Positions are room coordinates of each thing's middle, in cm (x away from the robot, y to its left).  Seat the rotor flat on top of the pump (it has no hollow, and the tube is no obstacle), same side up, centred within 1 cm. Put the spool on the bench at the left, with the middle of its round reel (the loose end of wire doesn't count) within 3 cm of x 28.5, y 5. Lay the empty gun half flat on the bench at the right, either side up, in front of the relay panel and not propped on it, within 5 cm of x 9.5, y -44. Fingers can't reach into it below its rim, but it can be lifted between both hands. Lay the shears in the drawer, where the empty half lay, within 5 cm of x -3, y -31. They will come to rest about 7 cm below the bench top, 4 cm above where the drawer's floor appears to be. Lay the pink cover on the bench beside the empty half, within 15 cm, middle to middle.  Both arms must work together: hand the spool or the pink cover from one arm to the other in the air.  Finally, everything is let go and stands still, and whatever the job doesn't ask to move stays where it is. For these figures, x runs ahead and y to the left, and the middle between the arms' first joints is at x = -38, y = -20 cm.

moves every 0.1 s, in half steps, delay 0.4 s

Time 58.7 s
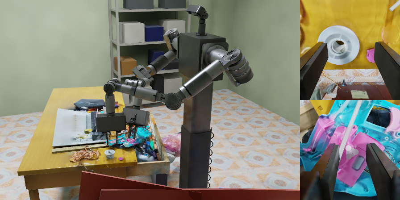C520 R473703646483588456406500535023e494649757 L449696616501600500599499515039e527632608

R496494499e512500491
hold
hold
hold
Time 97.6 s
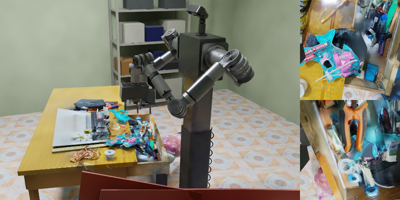C520 R489699731500600500400500510076e482664797 L474665661490597523595503532080e531639605

hold
hold
hold
hold
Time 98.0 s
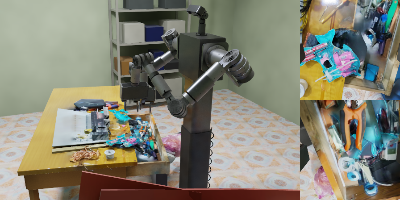C520 R489697731500600500400500509076e482663797 L474665661490597523595503532080e531639605

hold
hold
hold
hold
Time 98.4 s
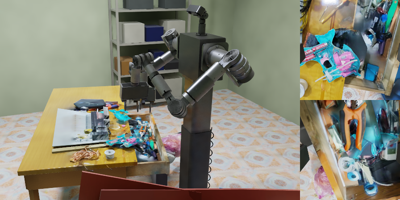C520 R489697731499600500400500510076e482663797 L474665661490597523595503532080e531639605

hold
hold
hold
hold
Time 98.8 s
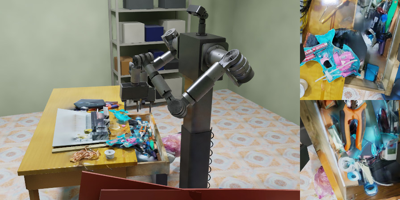C520 R489697731499600500400500510076e482663797 L474665661490597523595503532080e531639605

done
